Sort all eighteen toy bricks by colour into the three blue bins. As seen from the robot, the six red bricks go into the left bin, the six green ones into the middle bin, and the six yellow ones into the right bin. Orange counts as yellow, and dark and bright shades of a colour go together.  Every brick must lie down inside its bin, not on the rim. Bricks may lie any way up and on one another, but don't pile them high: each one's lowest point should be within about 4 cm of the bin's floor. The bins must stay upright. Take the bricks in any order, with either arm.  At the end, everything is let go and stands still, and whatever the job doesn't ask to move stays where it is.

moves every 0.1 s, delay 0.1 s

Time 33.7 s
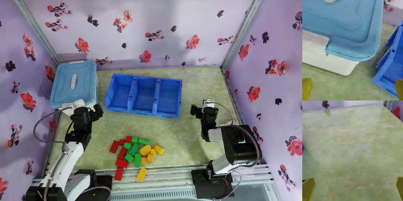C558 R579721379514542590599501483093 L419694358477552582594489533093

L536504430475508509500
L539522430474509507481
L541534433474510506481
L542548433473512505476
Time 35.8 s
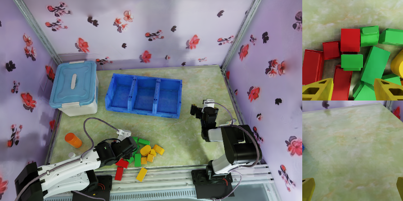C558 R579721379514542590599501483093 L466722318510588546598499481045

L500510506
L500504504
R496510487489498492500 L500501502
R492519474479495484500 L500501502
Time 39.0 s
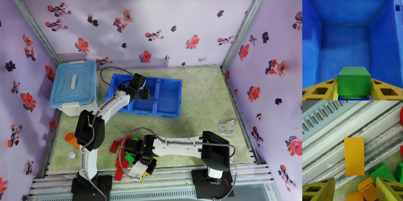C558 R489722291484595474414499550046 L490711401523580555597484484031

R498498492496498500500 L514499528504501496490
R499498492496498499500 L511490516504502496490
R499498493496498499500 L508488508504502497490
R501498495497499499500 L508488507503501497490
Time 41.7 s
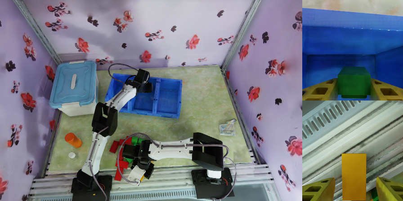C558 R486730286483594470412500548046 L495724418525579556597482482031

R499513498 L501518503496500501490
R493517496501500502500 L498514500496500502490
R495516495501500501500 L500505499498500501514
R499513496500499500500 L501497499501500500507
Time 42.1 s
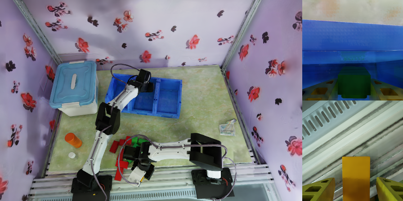C558 R486734284484594470412500548046 L496727421526578557596481482032

R500506500501500499460 L500498498500500501506
R500503503501501500460 L500499498
R500502504501501500470 L497490488
R500502503501501500470 L493480477499499501500
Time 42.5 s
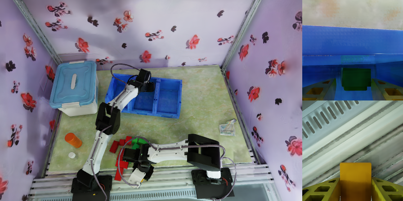C558 R486735284484594469412501548031 L496727421526578557596481482038

R506480501500500497470 L484465452495499503500
R513459498500500495490 L477441436494500504500
R518437506501505492490 L469421420492500504500
R520420514502511493490 L463420408488501506500
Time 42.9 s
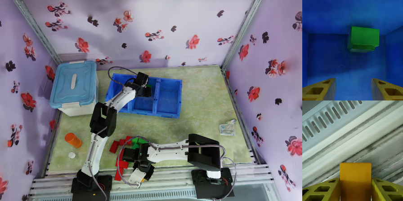C558 R488730284488594469413505549031 L490720406523584549597484483038

R528423534506524489490 L456440401484501507500
R540437550510536484490 L451463399481501508500
R551461569512546480490 L446489397478500509500
R557475578514551480490 L444500397476500509500
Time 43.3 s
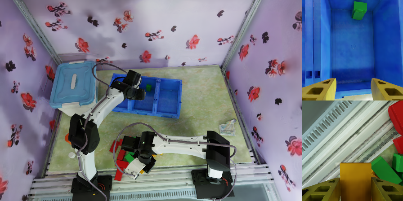C558 R492711296488597477430508571031 L478700380520589541597486483038

R560482581515553482490 L447503396476500509500
R559482582517554485490 L452501394477501509500
R556486580518554486490 L456501393477500509500
R554491580518554486490 L458501392477500510500
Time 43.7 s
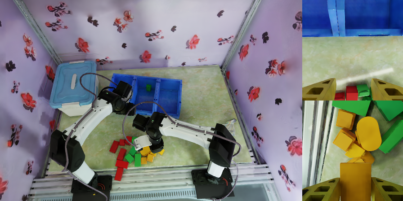C558 R507711321497600493481506598031 L466700353515596524598489484038

R546490584520555490490 L463504394477499510500
R538489590523556494490 L466508396477497510500
R535491590524556495490 L471518400477495509505
R532491590526556497490 L474526402478494509505
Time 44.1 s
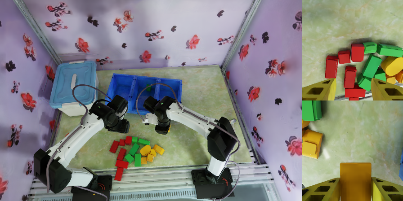C558 R519710346504600509536490593031 L461701328510599509598492482040

R528489590527556499490 L479540406478494509500
R527488590529556501490 L483549411478493509500
R525487590530556503490 L479550418479494512500
R525487589531556504490 L477545426481494513500
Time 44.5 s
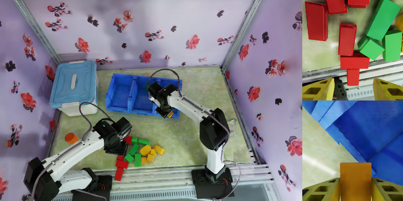C558 R524711370512596524578476557031 L459715301502599489598496482043

R522488589532555508490 L480528447487496510500
R520491589533554511490 L484515464492498507500
R518500571527544509490 L492505483498497502500
R517508554521535507490 L496504491500497500500
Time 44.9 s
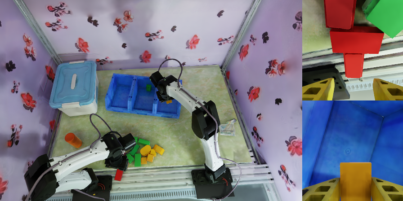C558 R527713394518591538597478506031 L458722291497598481598499481043

R514504533514522503490 L493503492499497501500
R511495522511514501490 L489502490498497503500
R509486518510508499490 L485502488497497504500
R509484517510506498490 L483502487497497505500
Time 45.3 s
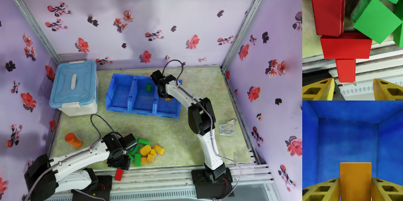C558 R528718398520590538598483490031 L461723293501599483598496481043

R509484517509505497490 L483502486496497505500
R509484516509504497490 L482502486496497506500
R509486514507503497490 L484501488496498505500
R509493509504502497490 L487499490497499505500
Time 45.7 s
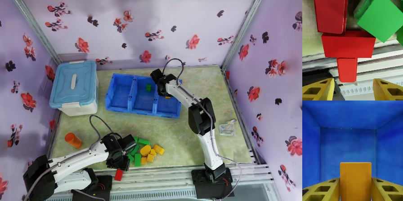C558 R528716401521588543598483486031 L459723291500598483598497483043

R506496504502501498490 L490499492498500504500
R502499501 L493499495498500503500
L495500497
R499501499 L498500499
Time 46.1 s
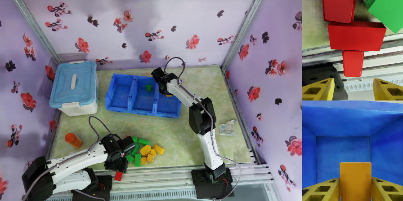C558 R530714403524586545597482484031 L457723289497598480599499483043

R498501499
R498501499
R498501499
R498501499
R498501499
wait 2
R500510505501498501490 L506514501502500498500
R501519511502496503490 L512527502503501496500
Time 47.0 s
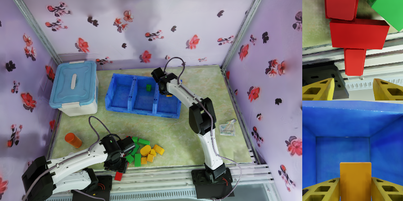C558 R530714403523586545597482484031 L456723289497598480599500483043

R504531514501496502490 L507529498502501498500
R510540514498498502490 L504523497501501499500
R509539519498499502490 L505512500
R506538521499499503490 L507507502
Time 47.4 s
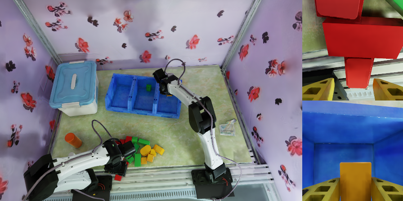C558 R532722408523585547597483485031 L455731286495598479598501482043

R503534517498498503490 L508504504502499498500
R500526515499498504490 L507503503
R499515511500499504490 L506503503
R498508508500499503490 L506503503
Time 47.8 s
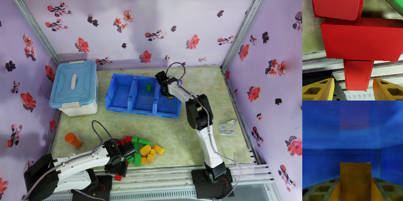C558 R534732412523586545597481486031 L456731286496598480598501482043

R497502505501499502514 L508510503502500497500
R497499503501499501507 L509516502502500496500
R497500502501499501505 L504515499501501498500
R498500501 L501510498500501500500
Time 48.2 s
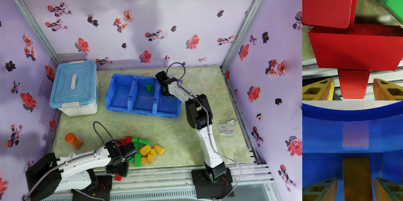C558 R534732413523586546597482486038 L456735286497598481598500482043

R498490486497500500500 L501504499500500500460
R499480470494500498500 L500502500500499500460
R494461452491495498500 L500501501500499500470
R488440437489491499500 L500501500500499500470
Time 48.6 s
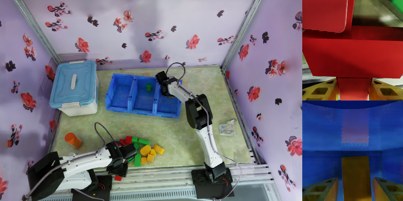C558 R534732409524587542597479488038 L457735286497598481598500482031

R477427422487477503500 L492480496498500503470
R470429412484465507500 L484459491497500506490
R470449401482456508500 L483436498498502505490
R471467399482451509500 L484421506501503503490
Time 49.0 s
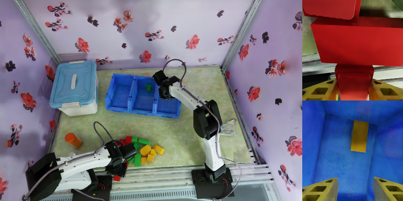C558 R527708388510591541597483515038 L456728286496598480598501482031

R470484400485448510500 L483421526504506504490
R468491404489447512500 L480426542507509506490
R467495407494448514500 L483438564511510505490
R466496412498450517500 L489448578514510503490
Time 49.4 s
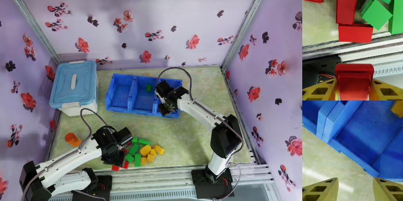C558 R522705358488596527579492561038 L457704299501599488599497483031

R472505416501463517505 L495464592518509500490
R478514419503475516505 L502475600521509497490
R488528423502489510506 L502486600521508498490
R496537429502500506500 L503490602521507498490
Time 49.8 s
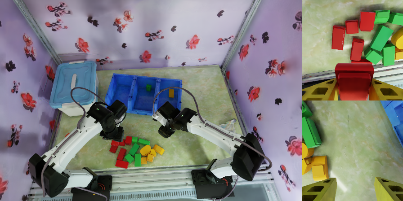C558 R518711331472594520555498584043 L456696327503600502599498483031

R498535442499502502500 L501491602521506498490
R500531454498501500500 L500490602522506498490
R499515477 L500490603522505498490
R500506491500503503500 L500489604522505499490
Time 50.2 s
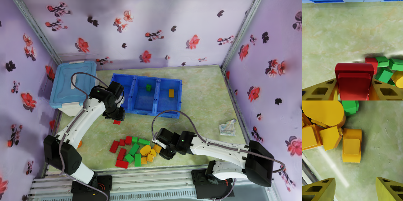C558 R518723313474595516550499587044 L456697355505599515598497482031

R500500498500504504500 L502495606523505498490
R501499498500503503500 L503501608523505496490
R502500497500502503500 L503513608524504496490
R503500497 L503521611525504496490
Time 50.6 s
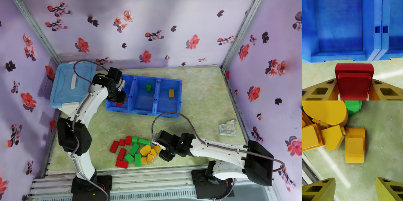C558 R518722313473595517552499585044 L455702385508595530598498481031

R503500497 L501528598521504497490
R501500498 L499531588517504498490
L498517564513503499490
L499504545511503499490
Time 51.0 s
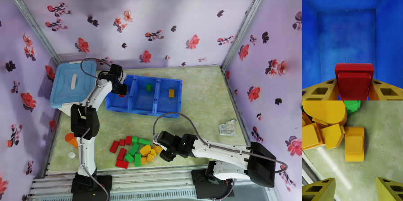C558 R518722313472594518553500585044 L453718407509592538598499481031

L500490528510503499490
L501484522510503499490
L500485520509503499490
L500487518508502499490
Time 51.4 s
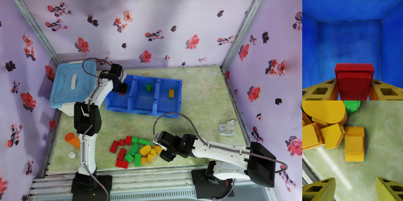C558 R519723313472594518553500585044 L453719410509592539598499480031

L500487518508502499490
L499487518508502499490
L499489516507502499490
L498494511505501500490
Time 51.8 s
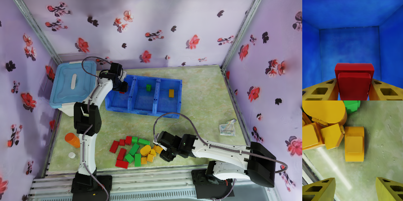C558 R519723313472594518553500585044 L453716413510589544598499479031

L499499505
L501502501
L501503500
L501503499
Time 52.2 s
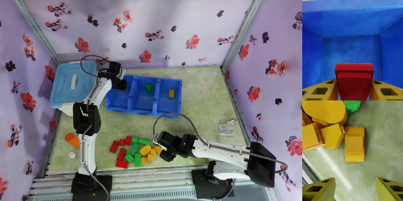C558 R519723313472594518553500585044 L453715415511588546598499478031

L500503499
L500502499
hold
hold
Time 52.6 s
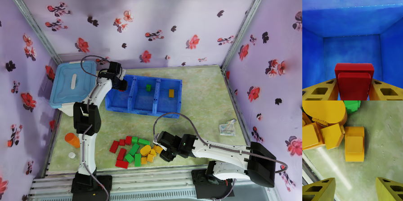C558 R519723313472594518553500585045 L453716415511588546598499478031

R492509505501500501500 L501506503
R484519509502500503500 L503512508
R488523507501500501500 L504521514
R495522504499500498500 L504526517
R498511502 L504527517
